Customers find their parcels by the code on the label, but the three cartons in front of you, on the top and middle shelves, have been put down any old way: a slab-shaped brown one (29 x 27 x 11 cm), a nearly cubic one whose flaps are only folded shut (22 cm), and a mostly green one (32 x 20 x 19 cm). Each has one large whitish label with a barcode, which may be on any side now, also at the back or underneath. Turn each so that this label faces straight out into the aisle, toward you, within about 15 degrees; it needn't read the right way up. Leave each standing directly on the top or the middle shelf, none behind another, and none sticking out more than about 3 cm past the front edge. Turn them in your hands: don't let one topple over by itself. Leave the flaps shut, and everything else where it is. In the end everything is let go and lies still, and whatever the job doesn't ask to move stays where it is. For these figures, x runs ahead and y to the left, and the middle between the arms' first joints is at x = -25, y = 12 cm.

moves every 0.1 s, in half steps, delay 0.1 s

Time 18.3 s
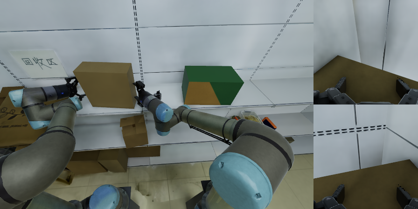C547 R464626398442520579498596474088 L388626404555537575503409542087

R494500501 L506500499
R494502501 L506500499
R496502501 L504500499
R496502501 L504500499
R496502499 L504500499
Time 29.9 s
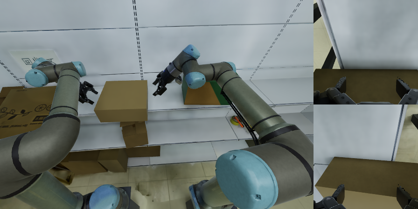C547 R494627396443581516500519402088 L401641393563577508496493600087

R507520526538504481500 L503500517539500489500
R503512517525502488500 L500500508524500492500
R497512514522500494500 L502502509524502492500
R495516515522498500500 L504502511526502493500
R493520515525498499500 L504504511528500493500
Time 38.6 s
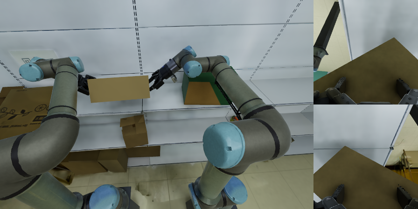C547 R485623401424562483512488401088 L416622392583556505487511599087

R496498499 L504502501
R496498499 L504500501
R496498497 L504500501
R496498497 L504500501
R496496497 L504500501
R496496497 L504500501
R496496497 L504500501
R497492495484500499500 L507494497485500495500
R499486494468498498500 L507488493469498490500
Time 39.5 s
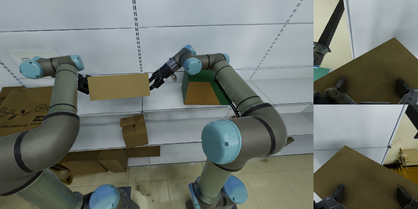C547 R485623401424562481512486402088 L417622392583556503487513598087

R497486493456498496500 L508488491458498488500
R498490491458498496500 L508492491456498488500
R494496489458502496500 L503498493456500488500
R492498486456502496500 L501500492456498488500
R487504485456504496500 L495506493458500488500
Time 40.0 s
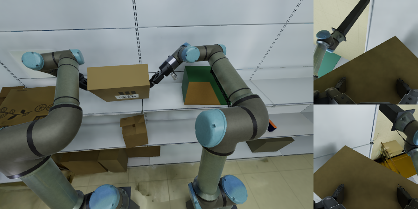C547 R485621399426555461511453412088 L417621390588546487489546588087

R483508484456502496500 L491508492458498488500
R475512483460504496500 L485514493461500489500
R472512485464502497500 L483514493465498491500
R474512487470502498500 L483512493471500492500
R476512489478502500500 L483510495474498495500
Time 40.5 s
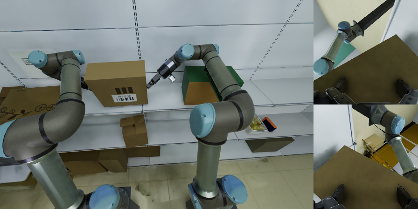C547 R482624395427544448507429430088 L414624389591533476492570571087

R475510493482502499500 L485510495480498496500
R477510494486500499500 L485510495484498497500
R479508494486500499500 L486508497487498495500
R479506492488500500500 L488506498489500496500
R481506494490500500500 L488506498488500498500
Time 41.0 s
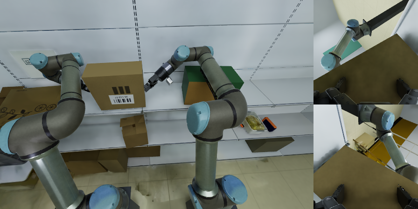C547 R478626394427538444506421439088 L410626388592528474494579561087

R482506497492500500500 L493504497490500498500
R486506497494500501500 L494506499492498499500
R488506498 L496506499
R488508498 L498508500
R490508498498500500500 L498508500
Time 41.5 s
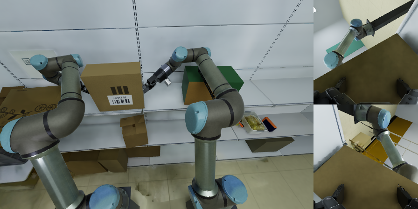C547 R476627394427536442506418443088 L408627387593526473494581558087

R490508498 L498508500496500499500
R490508498496500499500 L498506500
R490508498 L500506500
R490506498 L500504500
R490504498 L500504500
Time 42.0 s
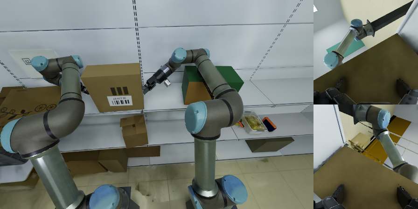C547 R476629394427535441505417444088 L408629387593525473494582557087

R490506498 L498504500498500500500
R490506498498500502500 L500506500
R492504499 L500504500
R492504499 L502504498
R492504499 L502502500
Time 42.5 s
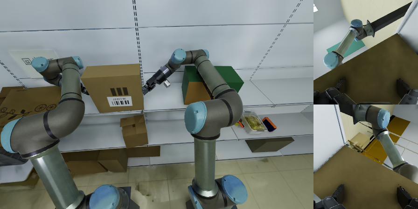C547 R475630394427534441505417445088 L408630387593525472495583556087

R492506499 L502504500
R492504499 L502502500
R492504499 L502504500
R494504499 L502504498
R494502497
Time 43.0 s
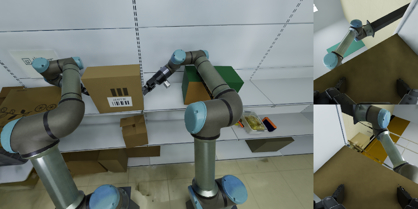C547 R475631394427534441505416445088 L407631387593525472494583556087

R494502497
R494500497
R494500499
R494500499
R494500499
R494500499
R494500499
R506500499 L490498500
R518500501 L478498498
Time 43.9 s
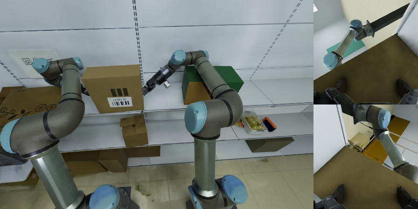C547 R475631394427534441505417445088 L407631387593525472494583556087

R520500500 L476500497
R518498491503500496500 L482498486500496502500
R514498480503500493500 L490492478501494504500
R512498480504500491500 L492490476501494504500
R512496478504502491500 L494492477503496505500
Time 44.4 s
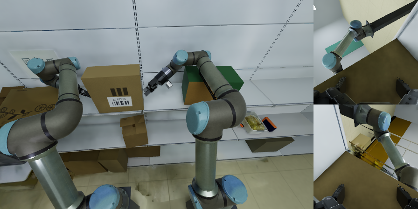C547 R479631391428537441502417444088 L404630384593527475492582556087

R513498476506504489500 L495494473503494507500
R516498468506506489500 L494494466505494507500
R516498470506506489500 L492492466505492507500
R516498470504506489500 L494494468505494507500
R515498472504506489500 L494494468505492507500
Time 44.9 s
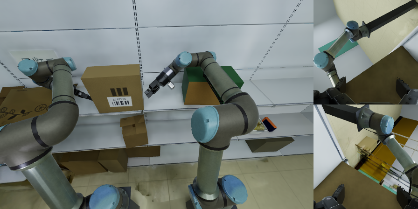C547 R482631386429545446493419441088 L403629378593532480485580559087

R513500472504508489500 L496498469505494507500
R513500472504510491500 L496502467504492509500
R512502470504512489500 L500504467504492509500
R514502468502512490500 L500504465504492509500
R514502468502512488500 L498504467505492507500
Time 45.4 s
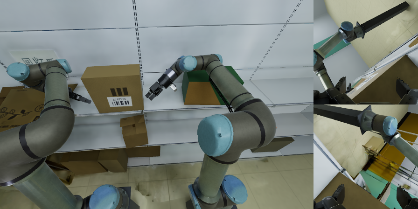C547 R485632379429553453481422441088 L403629371591538486477576561087

R511500474501510492500 L497504471505494507500
R509502475503512493500 L499508471505492507500
R509506475503514494500 L503510472504492509500
R510506471501516492500 L504514470504492509500
R510506471501516492500 L504512470504492509500
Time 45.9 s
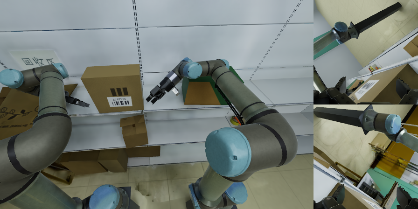C547 R487633373428557461471424442088 L403631365589545493469572562087

R510506471501516492500 L502514470504492509500
R508504481501510496500 L500508478503494507500
R505506485501510496500 L501512482505496507500
R505510483501512496500 L504518480505496507500
R506514477501518496500 L505524474506494509500
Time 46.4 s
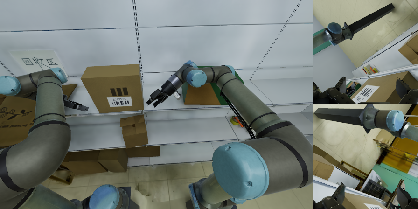C547 R489635368427561468462425445088 L404634360587550499462568563087

R507514475501518496500 L505522474504492509500
R506514477499518496500 L505522474504492509500
R503508484500512498500 L503514482503494505500
R503510486500510498500 L503516486503496505500
R502514488500512500500 L503520486505496507500
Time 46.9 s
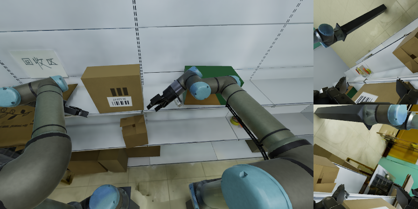C547 R490638364425562477454426450088 L405638355584554505456563564087

R503520482498516498500 L506528481506494509500
R503520482498516500500 L506528481506494509500
R503520482500516498500 L507528483505494507500
R503516484500514498500 L505522487505496507500
R502518488500512500500 L505524487505496507500
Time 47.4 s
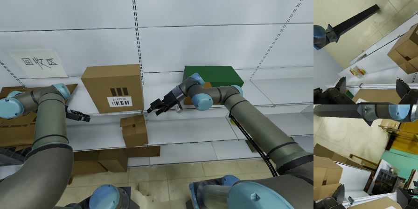C547 R491642360424563486447427457088 L407644352580559511449557564087

R500522490500512500500 L504526489505496507500
R500526490500514500500 L506532489505494507500
R500526492498514500500 L506532489507496507500
R500526490498514500500 L506532489506496509500
R500526490498514500500 L508530489506496509500
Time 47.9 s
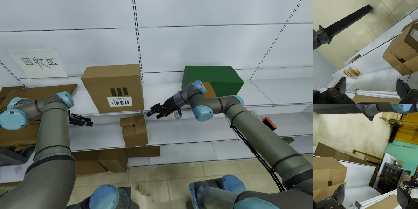C547 R491648358423563493443426464088 L408650349576563516444551565087

R500518492500510500500 L505522493503496507500
R499522496500508502500 L505522495503498505500
R498524498500510502500 L505526497505498505500
R498530498500512502500 L507534497507498505500
R500530498500512500500 L507534497507498507500
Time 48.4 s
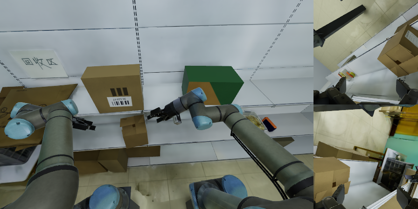C547 R491654357422562500441425470088 L409656348572566521440545566087

R498532498500512500500 L507532497505498507500
R499532496498512500500 L507532495505498507500
R498524498498510502500 L505526497505498505500
R500524500500508502500 L504526499505500505500
R497526504500508502500 L504528501505500505500
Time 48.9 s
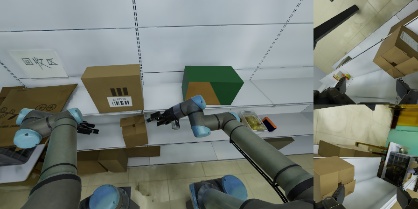C547 R491660357421562505439424476088 L411663348569568524437539567087

R497532504500510500500 L504532503505500505500
R497534504498510500500 L504532503505498505500
R499534504498510500500 L504532503505498505500
R499534506498510502500 L506532501505500505500
R499526504500508502500 L504526501503500505500
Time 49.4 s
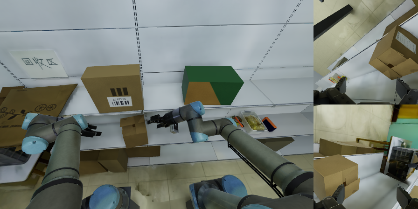C547 R490667358422561511438424481088 L412670349566570528435534569087

R497526504500508502500 L504524503503500505500
R499528506500508500500 L503526505503500505500
R499534508498510500500 L503530507506500503500
R499532508498508502500 L503532505506500503500
R497532507498508502500 L503532505506500503500
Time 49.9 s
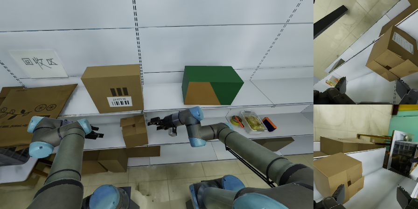C547 R490674360422560516438423486088 L413676350564571531435529570087

R497532507498508502500 L503532505505500505500
R499528508498508500500 L503526505
R499528508498508502500 L503526507503502505500
R498528510500508502500 L503526507
R498532510498508502500 L502532509504502503500
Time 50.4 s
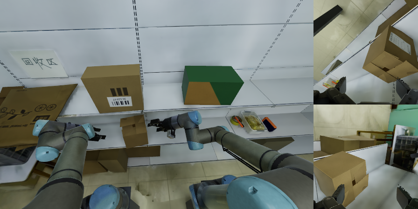C547 R490680362422560520438422491088 L413681351562572532434524572087

R498532512498508500500 L503532507504500503500
R498532512498508502500 L502530509506502503500
R498532512498508502500 L502530509
R500530510498508502500 L500528508504502503500
R500530512498508502500 L503530507504500503500
